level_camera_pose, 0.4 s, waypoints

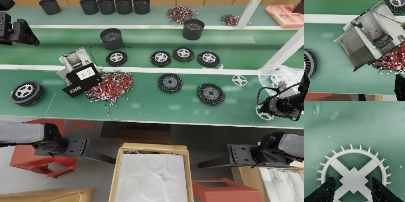R 512 538 250, 8 97 22, 94 0 -34, 42. L -431 249 375, 0 89 46, 100 2 -4, 94. Camera 557, -2 86 50, 100 3 0
R628635313508597522594500466042 L392562344500589546600502496094

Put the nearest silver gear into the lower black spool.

R628637313508597523594500466042
